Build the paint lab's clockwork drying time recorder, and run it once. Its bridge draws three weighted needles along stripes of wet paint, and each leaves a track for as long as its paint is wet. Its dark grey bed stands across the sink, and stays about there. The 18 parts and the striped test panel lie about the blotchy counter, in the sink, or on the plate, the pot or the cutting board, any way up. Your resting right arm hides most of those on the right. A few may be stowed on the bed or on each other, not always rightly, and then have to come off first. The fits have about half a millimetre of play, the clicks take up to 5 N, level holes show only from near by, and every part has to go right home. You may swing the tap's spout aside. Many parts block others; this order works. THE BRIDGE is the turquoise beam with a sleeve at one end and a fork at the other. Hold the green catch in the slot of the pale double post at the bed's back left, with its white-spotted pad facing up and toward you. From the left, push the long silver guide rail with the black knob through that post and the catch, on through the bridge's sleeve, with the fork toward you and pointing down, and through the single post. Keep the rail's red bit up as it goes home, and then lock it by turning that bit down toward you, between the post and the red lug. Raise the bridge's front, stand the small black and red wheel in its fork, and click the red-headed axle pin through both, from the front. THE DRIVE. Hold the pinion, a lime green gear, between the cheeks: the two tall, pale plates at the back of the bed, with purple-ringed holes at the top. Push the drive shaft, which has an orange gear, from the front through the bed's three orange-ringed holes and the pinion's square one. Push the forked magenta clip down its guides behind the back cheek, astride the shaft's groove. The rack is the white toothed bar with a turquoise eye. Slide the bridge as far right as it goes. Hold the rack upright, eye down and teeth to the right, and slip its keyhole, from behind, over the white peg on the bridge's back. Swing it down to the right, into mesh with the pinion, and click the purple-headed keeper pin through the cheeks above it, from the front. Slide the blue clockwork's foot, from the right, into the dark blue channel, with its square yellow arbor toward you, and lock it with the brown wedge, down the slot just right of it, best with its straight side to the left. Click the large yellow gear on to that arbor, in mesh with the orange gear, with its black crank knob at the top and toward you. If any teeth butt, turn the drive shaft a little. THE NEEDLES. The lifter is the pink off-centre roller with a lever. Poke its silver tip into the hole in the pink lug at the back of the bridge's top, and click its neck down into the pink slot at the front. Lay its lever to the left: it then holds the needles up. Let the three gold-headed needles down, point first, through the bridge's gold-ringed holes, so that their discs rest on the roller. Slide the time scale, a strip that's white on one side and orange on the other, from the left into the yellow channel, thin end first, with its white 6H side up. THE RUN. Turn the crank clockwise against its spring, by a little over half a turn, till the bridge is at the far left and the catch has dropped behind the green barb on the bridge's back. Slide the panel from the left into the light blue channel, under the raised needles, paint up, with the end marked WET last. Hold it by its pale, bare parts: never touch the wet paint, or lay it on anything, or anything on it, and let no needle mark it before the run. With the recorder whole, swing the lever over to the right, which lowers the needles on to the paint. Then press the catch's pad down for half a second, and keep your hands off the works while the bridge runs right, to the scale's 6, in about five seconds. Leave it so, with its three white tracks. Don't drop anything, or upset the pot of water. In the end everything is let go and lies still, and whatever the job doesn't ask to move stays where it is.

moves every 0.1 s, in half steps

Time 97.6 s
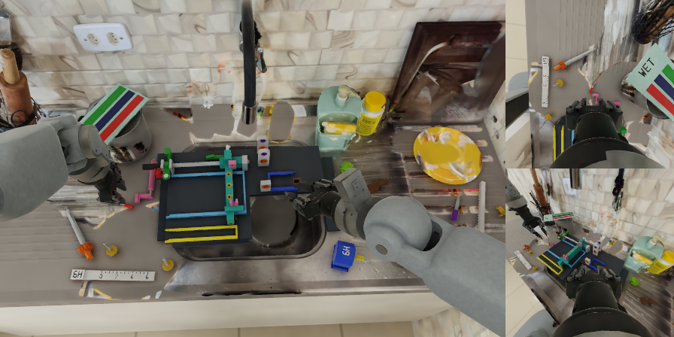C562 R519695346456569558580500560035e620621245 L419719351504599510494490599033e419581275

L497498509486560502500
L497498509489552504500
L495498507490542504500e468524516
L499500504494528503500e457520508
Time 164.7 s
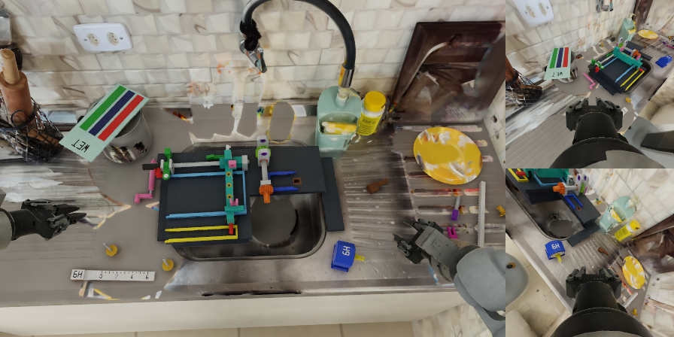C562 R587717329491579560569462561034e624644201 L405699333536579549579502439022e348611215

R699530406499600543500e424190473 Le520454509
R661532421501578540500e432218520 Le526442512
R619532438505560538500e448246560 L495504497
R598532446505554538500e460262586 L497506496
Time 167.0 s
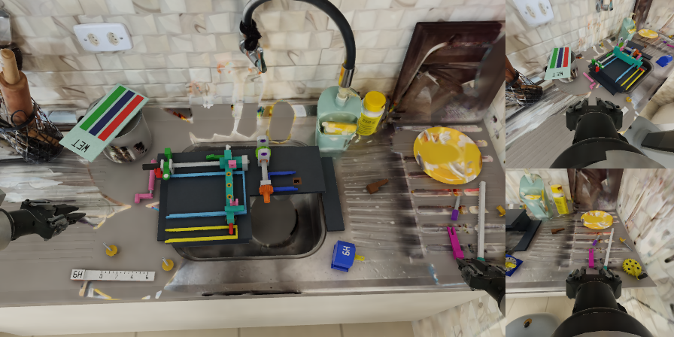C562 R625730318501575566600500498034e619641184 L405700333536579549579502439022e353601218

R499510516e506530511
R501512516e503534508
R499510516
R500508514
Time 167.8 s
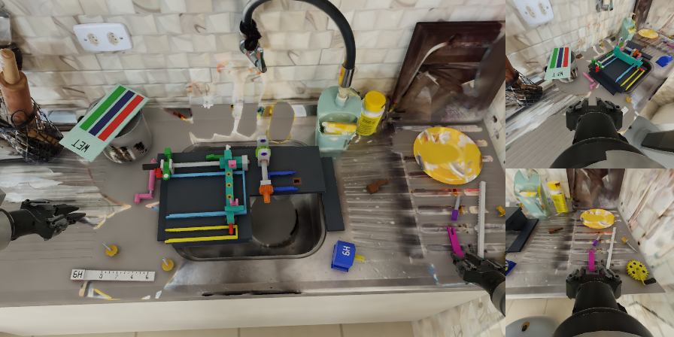C562 R625735322501575566600501498034e620645188 L405700333536579549579502439022e353601218

R499504506e501514504
R501498504
R500496502
hold
R500496502
R500496502
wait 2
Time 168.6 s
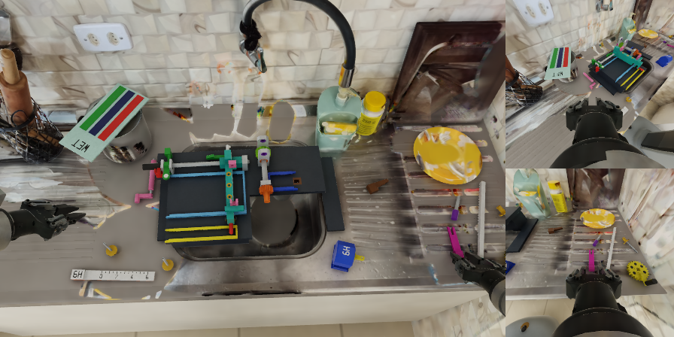C562 R625735322501575566600501498034e620646188 L405700333536579549579502439022e353601218

R500498502498498500466
R500500502498498500466
R503500504500500500478
R498500500500500500484
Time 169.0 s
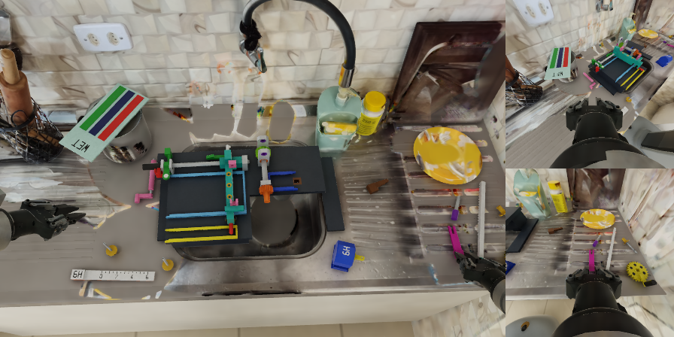C562 R625735323501575566600500498018e621646188 L405700333536579549579502439022e353601218

R498502498500500500484
R498502498500500500484
hold
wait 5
R500484500
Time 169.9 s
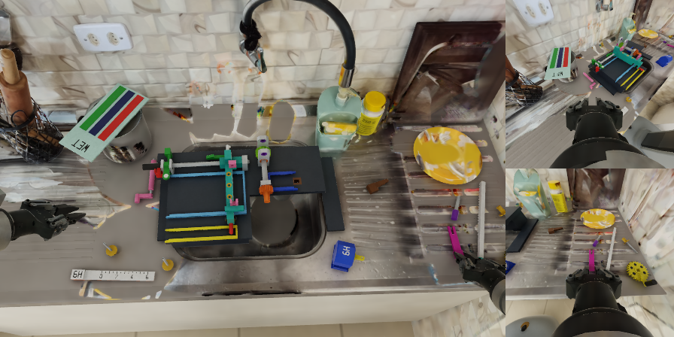C562 R625735322501576565600500498018e620646188 L405700333536579549579502439022e353601218

R500468500
R486442513501492494490
R471428521502482486490
R438432541505464471490
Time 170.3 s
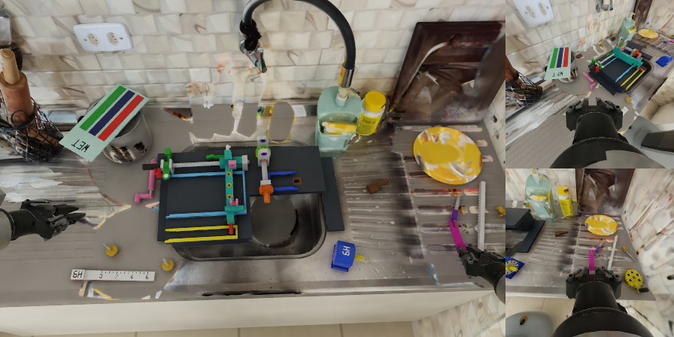C562 R621725325501576565599492507018e620646188 L405700333536579549579502439022e353601218

R412448552503450461490
R390458558501444459490
R392456558503444457490
R394458555502444455490
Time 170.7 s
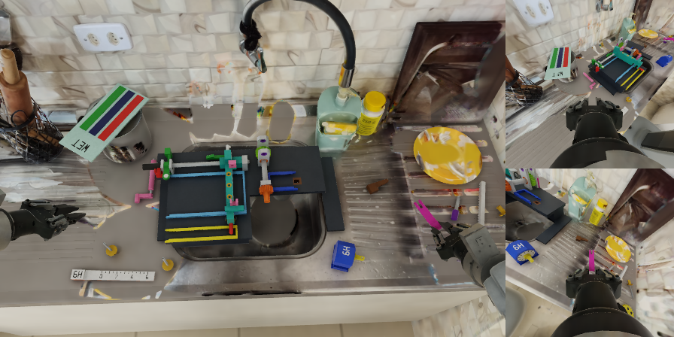C562 R602716335500575566582462543018e624644199 L405700333536579549579502439022e353601218

R392458558503444457490
R392460558503444457490
R394462555502446455490
R394460553502446455490
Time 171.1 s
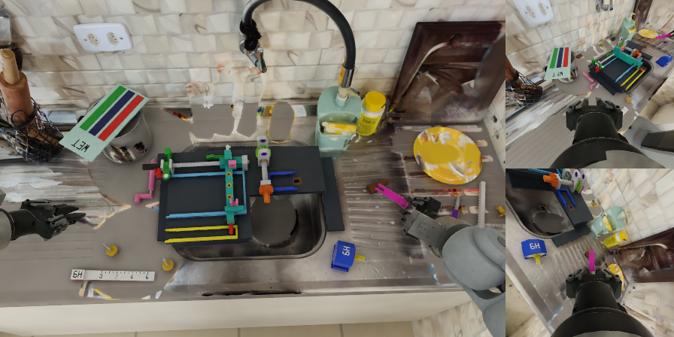C562 R582708346497574567541439568018e626644217 L405700333536579549579502439022e353601218

R392458556502448455490
R391454560504450455490
R389452560505448457490
R391452560505446457490e474474620
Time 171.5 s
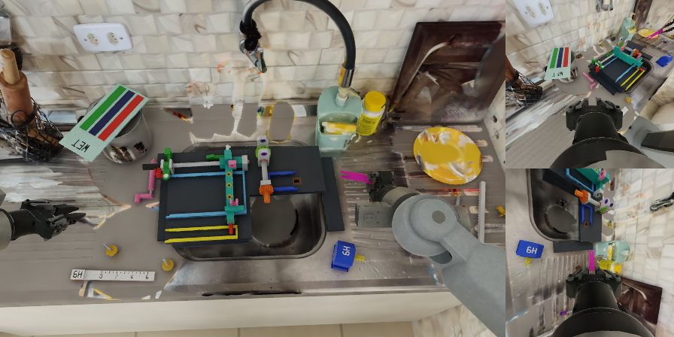C562 R561701356496574567491433573018e624647240 L405700333536579549579502439022e353601218

R399456558504448455490e466454618
R405452557506448452490
R401454558504448453490
R403458558504448453490
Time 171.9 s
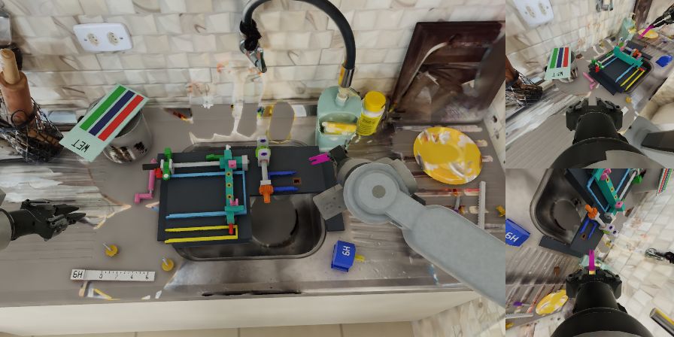C562 R541693367496574568442443558018e615638263 L405700333536579549579502439022e353601218

R401456560504448455490
R403456558504450455490
R403454560506450452490e420426579
R405456559506448452490e414418568
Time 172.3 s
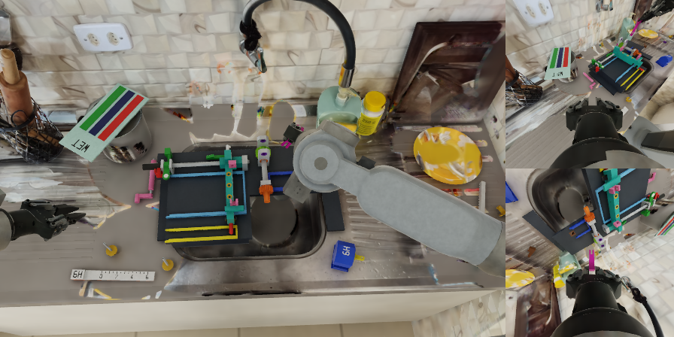C562 R521685378494574567409468528018e601628280 L405700333536579549579502439022e353601218

R409452561507450450490
R416462555506456454490
R414472552505456459490
R453508533504476477490
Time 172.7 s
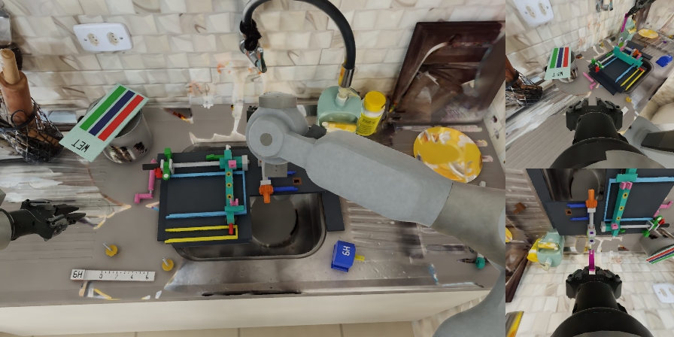C562 R504680388495572569400497496018e585618290 L405700333536579549579502439022e353601218

R486538515501494494490e478494512
R500538502e492498503
R500512502
R496494503
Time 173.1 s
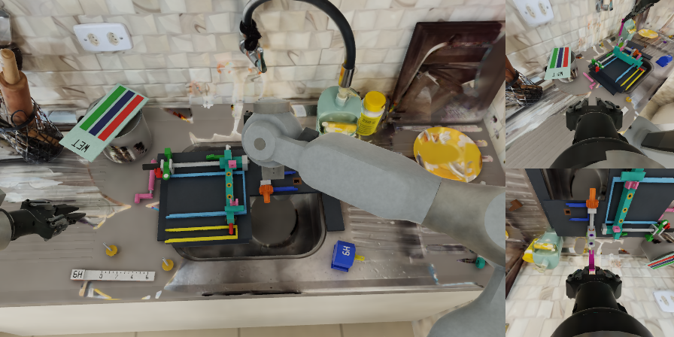C562 R504685388495573568400499494018e583617291 L405700333536579549579502439022e353601218

R496494503
R496494503
R496494503
R498496502
R498496502
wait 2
